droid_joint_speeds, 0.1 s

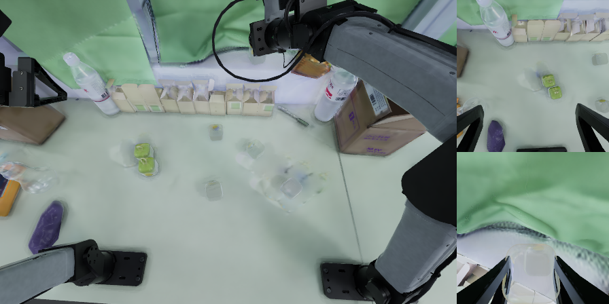R joints 27 119 110 -25 3 2, 540 -50 229, 76 32 -56, 39 -92 0, 45. L joints 12 76 97 -84 7 11, 270 350 303, 47 -2 -88, -1 -100 2, 98. Camera 51 1 548, 45 4 -89, 5 -100 -2

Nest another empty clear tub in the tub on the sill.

[-0.03, 0.19, 0.13, 0.06, 0.04, 0.02, 0.61, 0.00, 0.00, 0.00, 0.00, 0.00, 0.00, 0.00]
